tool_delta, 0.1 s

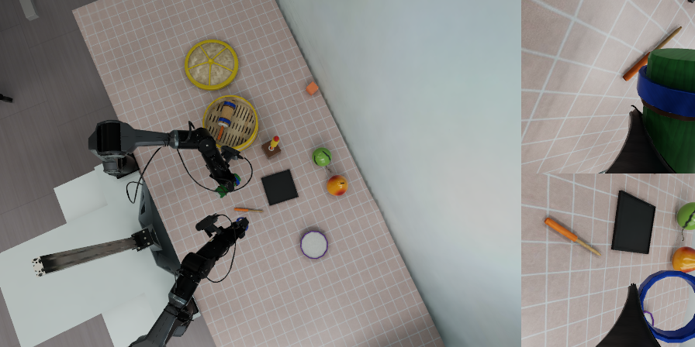R -67 1002 -46, 48 74 47, 66 -66 36, 48. L -118 1084 88, 26 76 -59, 69 -57 -44, 38. Camera 1199, 0 99 12, 100 0 0

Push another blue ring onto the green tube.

R530490485496502452493 L500500500500500500494
